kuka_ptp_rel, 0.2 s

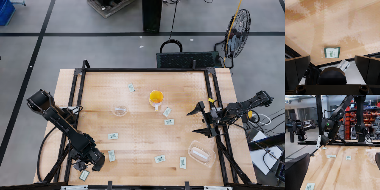R joints 25 0 1 2 11 2, -67 -230 216, -22 97 5, 97 22 -3, 80. L joints -44 93 46 -31 30 67, -264 314 52, -48 22 -85, -41 -91 0, 80. Camera -301 6 1049, 42 1 -91, 1 -100 -1

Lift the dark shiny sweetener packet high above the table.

L: PTP_REL {A1 -0.14, A2 -0.32, A3 -0.25, A4 0.07, A5 -0.12, A6 -0.34}
